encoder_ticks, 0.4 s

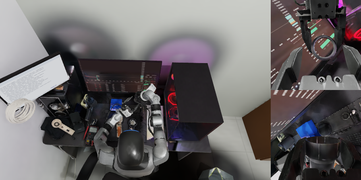R joints -82 -10 -14 67 100 45 -71, 426 -33 188, 38 35 -86, -54 -66 -51, 52. L joints -41 31 -47 28 -16 -33 -2, 388 -6 199, 65 -72 24, -54 -66 -52, 68. Camera -151 10 1206, 53 -2 -85, 1 -100 2
1111,1931,1885,2815,3182,2558,1245,52,1584,2398,1519,2372,1869,1676,2021,68

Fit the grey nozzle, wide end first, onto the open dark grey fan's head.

1111,1931,1885,2815,3182,2558,1245,11,1562,2369,1516,2419,1869,1665,2008,67
